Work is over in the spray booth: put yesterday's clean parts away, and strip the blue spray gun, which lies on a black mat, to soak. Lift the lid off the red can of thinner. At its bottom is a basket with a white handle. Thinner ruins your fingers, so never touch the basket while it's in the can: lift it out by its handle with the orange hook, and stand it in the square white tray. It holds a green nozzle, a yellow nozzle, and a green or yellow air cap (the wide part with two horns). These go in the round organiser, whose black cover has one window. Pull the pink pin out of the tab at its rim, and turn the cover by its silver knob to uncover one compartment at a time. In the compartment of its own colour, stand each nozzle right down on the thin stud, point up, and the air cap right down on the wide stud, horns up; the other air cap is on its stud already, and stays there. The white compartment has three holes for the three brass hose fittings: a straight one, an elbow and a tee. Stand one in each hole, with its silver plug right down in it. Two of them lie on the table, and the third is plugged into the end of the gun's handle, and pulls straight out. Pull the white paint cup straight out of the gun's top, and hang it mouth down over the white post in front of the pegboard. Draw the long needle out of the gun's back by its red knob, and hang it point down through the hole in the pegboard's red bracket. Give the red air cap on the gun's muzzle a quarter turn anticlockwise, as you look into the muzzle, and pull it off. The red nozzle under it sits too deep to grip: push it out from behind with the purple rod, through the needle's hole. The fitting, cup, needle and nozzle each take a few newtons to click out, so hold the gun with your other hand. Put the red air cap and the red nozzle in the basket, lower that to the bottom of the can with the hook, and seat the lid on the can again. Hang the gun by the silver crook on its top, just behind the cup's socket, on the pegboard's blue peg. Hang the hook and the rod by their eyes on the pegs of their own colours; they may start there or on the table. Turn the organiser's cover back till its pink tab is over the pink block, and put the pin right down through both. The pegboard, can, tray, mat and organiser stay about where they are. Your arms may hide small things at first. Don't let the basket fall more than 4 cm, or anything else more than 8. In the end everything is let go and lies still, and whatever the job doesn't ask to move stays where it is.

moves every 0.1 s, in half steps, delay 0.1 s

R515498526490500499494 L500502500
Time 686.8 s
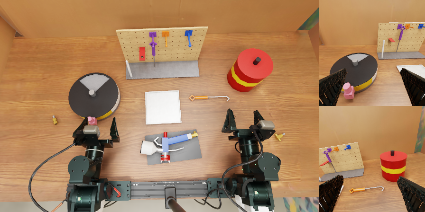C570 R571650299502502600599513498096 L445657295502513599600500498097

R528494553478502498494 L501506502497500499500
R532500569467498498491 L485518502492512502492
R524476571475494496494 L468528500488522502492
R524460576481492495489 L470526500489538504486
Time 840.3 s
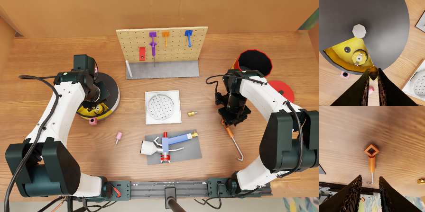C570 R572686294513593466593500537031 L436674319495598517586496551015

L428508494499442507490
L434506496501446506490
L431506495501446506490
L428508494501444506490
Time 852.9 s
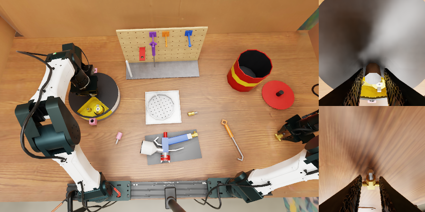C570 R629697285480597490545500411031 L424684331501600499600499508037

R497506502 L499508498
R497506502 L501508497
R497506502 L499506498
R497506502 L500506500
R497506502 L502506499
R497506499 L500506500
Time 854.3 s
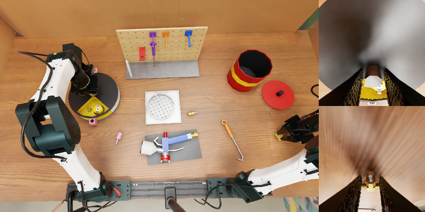C570 R629698285480597490545500411031 L424685331501600499600499508037

hold
hold
hold
L501500497500500500463
L502500499501500502463
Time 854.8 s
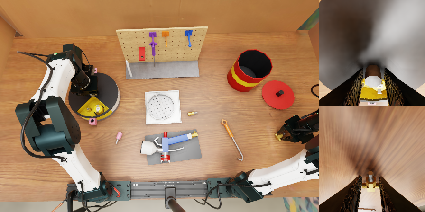C570 R629698285480597490545500411031 L424685331501600499600500508030

L502500499500500500477
L502500499500500500477
L502500499500500500477
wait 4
R500500500502500499469 L502500499500474500490
R500500500502500499469 L502500499500448500490
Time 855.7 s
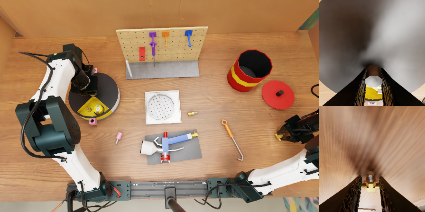C570 R629698285480597490545500411023 L424685331500600499600500509024

R500500500502500499486 L502500499500418500490
R500500500502500499486 L500500500500400500490
R500500500500500500486 L500500500500388500490
L500500500500384500490
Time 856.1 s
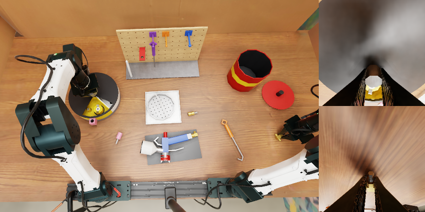C570 R629698285480597490545500411015 L424685331501600499590500543024

R511484508505500493490 L499500498500380500490
R521470513509502491490 L499500498500386500490
R522466515508502489490 L499500498500412500490
R521456513508502489490 L499500498499420498490
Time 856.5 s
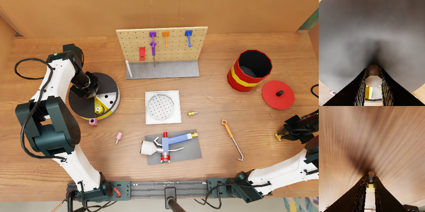C570 R629698285480597490545500411015 L424685331501600500555500583024

R521446513508502489490 L499500498499428498490
R521438513509502488490 L499500498500434500490
R522436515508500489490 L499500498500442500490
R525442516509500488490 L499500498498456501490
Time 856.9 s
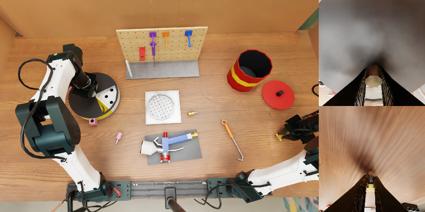C570 R629696285480598490545500411015 L424685331501600500525500597024

R521452513507502492490 L501500497498462501490
R513460507504502495490 L499500498500464500490
R510462506503502496490 L499500498500462500490
R509464504503502496490 L501500497497462499490
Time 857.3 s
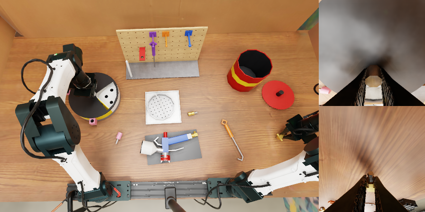C570 R628694284479597489545500411015 L424685331501600500507500600024

R513466507504502495490 L501500497497470499490
R518466511505502493490 L499500498498480501490
R518466511505502493490 L499500498500488500490
R518466513505502493490 L501500497498492501490
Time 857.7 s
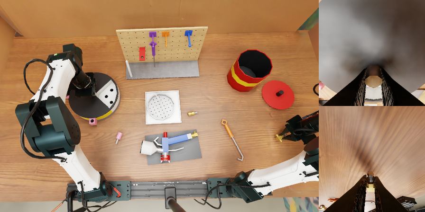C570 R627694283478597488545499411015 L424685331501600500494500600024

R520468512507502492490
R521468513507500492490
R518472511505500493490
R511478508504500495490
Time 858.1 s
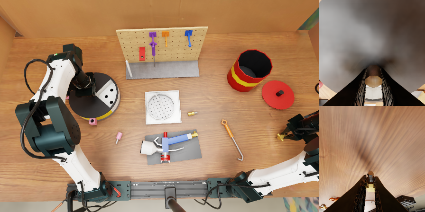C570 R628692284479597489545500411015 L424685331501600500492500600024

R506488503
R503496501
hold
hold
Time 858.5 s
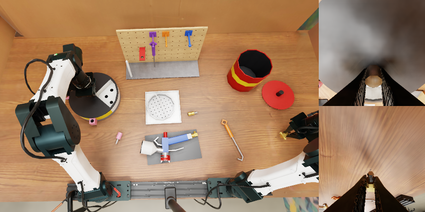C570 R629690285481598490545500411015 L424685331501600500491500600024

L500500500500502500527
L500500500500502500527
L498498501500502500521
L495496503
L495496503
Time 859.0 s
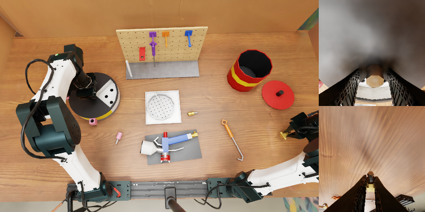C570 R629690285481598490545500411015 L425686330501600500491500600049

L495496503
L495496503
L495496503
L497496504
L497496504
L493474513508500502500
L490454524515498503500
L492428523515498503500
